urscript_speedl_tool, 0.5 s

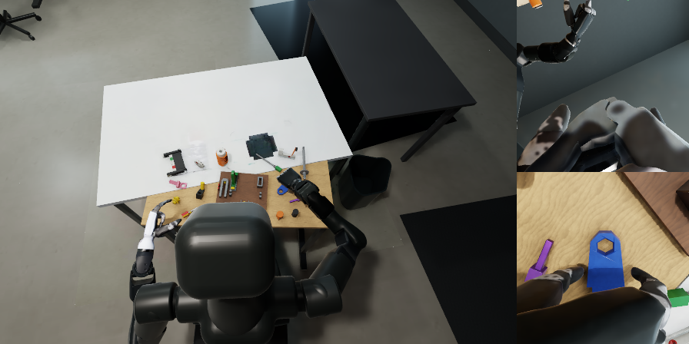R 139 1086 506, 1 100 0, -66 1 75, 50, tips -22 99 166, -25 168 181, -27 98 112, -46 102 113, -63 103 107. L -307 950 334, 90 -22 38, -44 -33 84, 73, tips 47 93 160, 49 186 161, 42 111 102, 62 113 95, 77 117 89. Camera 1125, 1 88 47, 100 -2 0

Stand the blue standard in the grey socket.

speedl(in_tool([-0.004, 0.002, 0.036, -0.01, 0.01, -0.02]), a=5) # right
rq_move(57) # right
set_thumb([0.000, 0.000, 0.000]) # right
set_index([0.000, 0.000, 0.000]) # right
set_middle([0.000, 0.000, 0.000]) # right
set_ring([0.000, 0.000, 0.000]) # right
set_little([0.000, 0.000, 0.000]) # right
speedl(in_tool([0.000, 0.000, 0.000, 0.00, 0.00, 0.00]), a=5) # left
rq_move(0) # left
set_thumb([0.000, 0.000, 0.000]) # left
set_index([0.000, 0.000, 0.000]) # left
set_middle([0.000, 0.000, 0.000]) # left
set_ring([0.000, 0.000, 0.000]) # left
set_little([0.000, 0.000, 0.000]) # left
